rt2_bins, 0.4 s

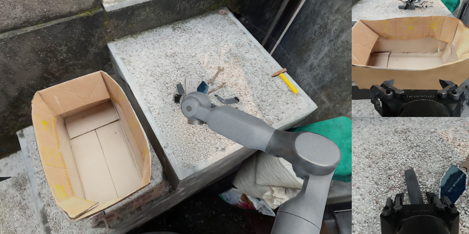R 706 -122 250, 64 2 -77, 4 -100 1, 51. L 389 490 320, 30 -70 -64, -92 -39 0, 101. Camera 145 -2 1103, 47 -9 -88, -5 -100 7

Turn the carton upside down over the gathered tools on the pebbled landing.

0 119 144 160 121 120 160 231 128 128 128 128 128 128 1
